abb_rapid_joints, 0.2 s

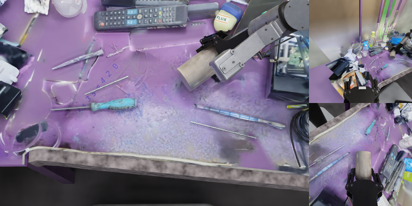R joints 69 38 -88 -60 8 -27 60, 499 -128 62, 0 51 -86, 75 57 34, 59. L joints 26 42 -57 -121 -17 57 -68, 363 419 294, 74 -32 -59, -40 -92 -1, 70. Camera 151 9 851, 30 -1 -95, -1 -100 1
T_ROB_R: MoveAbsJ [68.9,37.7,-88.0,-60.3,8.3,-26.8,59.6], vmax, fine, tool0;
T_ROB_R: g_MoveTo 59.3;
T_ROB_L: MoveAbsJ [26.4,42.0,-56.8,-120.6,-16.8,56.8,-68.3], vmax, fine, tool0;
T_ROB_L: g_MoveTo 70.4;

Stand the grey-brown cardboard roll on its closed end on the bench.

T_ROB_R: MoveAbsJ [70.9,41.5,-90.4,-69.4,1.4,-25.8,51.7], vmax, fine, tool0;
T_ROB_R: g_MoveTo 49.1;
